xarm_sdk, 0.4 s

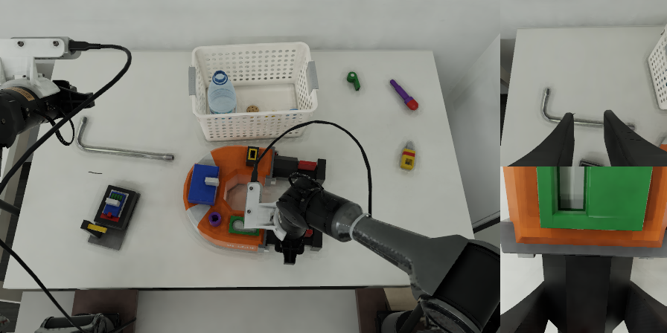R 187 -83 51, 1 0 -100, 99 -11 1, 50. L 359 298 306, 66 -1 -75, 0 -100 1, 21. Camera 2 5 856, 39 -1 -92, -1 -100 1
right.set_servo_cartesian([186.7, -83.1, 51.4, 179.4, 0.1, 83.6])
right.set_gripper_position(480)
left.set_servo_cartesian([359.1, 298.1, 306.1, 179.4, -41.5, 0.2])
left.set_gripper_position(202)

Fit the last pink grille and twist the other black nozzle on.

right.set_servo_cartesian([186.8, -82.9, 51.3, 179.4, 0.1, 83.6])
right.set_gripper_position(616)
left.set_gripper_position(207)
